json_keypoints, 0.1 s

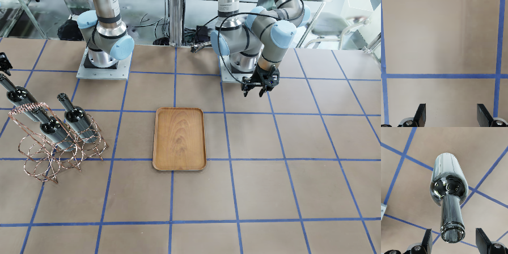R 343 -605 252, -34 -20 -92, 50 -86 0, 56. L 295 342 121, 0 0 -100, 1 -100 0, 64. Camera 872 11 825, -50 6 -86, 2 100 6
{"right": {"points": [383.9, -580.9, 362.7, 324.3, -572.3, 252.3, 362.3, -637.7, 252.5]}, "left": {"points": [295.1, 341.2, 240.6, 295.4, 299.5, 120.5, 294.8, 383.6, 120.8]}}

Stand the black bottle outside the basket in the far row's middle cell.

{"right": {"points": [387.0, -578.7, 344.3, 327.4, -569.5, 233.8, 365.3, -634.8, 233.8]}, "left": {"points": [295.0, 341.2, 240.5, 295.3, 299.5, 120.4, 294.7, 383.6, 120.7]}}
